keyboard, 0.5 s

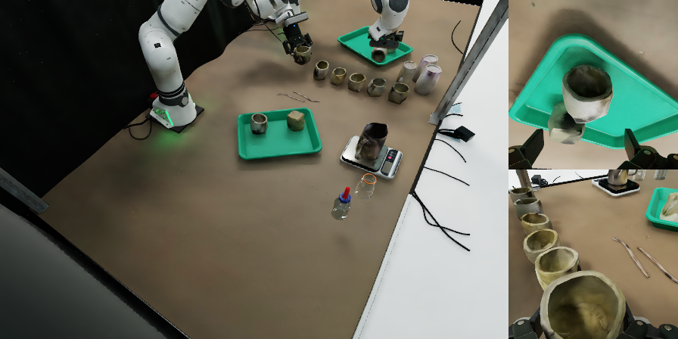R 194 777 1279, 37 61 -70, -88 -1 -47, 80. L 591 756 1342, 22 76 61, -94 0 34, 90. Camera 865, -5 79 61, 100 6 0

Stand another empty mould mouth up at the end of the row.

R> d9 f37 s6 x40 L> d6 f46 w14 k1 j1
